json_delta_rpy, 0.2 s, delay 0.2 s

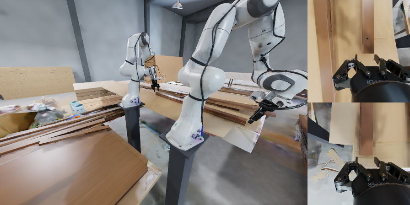R 399 -560 382, 1 33 -94, 100 -1 1, 66. L 430 442 383, 1 -35 -94, -100 1 -1, 66. Camera -492 -571 737, 61 71 -36, 76 -65 1

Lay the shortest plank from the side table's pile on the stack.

{"right": {"position": {"x": -3.3, "y": 2.5, "z": 21.1}, "rotation": {"roll": -0.2, "pitch": -0.2, "yaw": -0.1}, "grip": 0.87}, "left": {"position": {"x": -14.2, "y": 16.9, "z": 5.9}, "rotation": {"roll": 2.0, "pitch": 0.3, "yaw": 1.0}}}
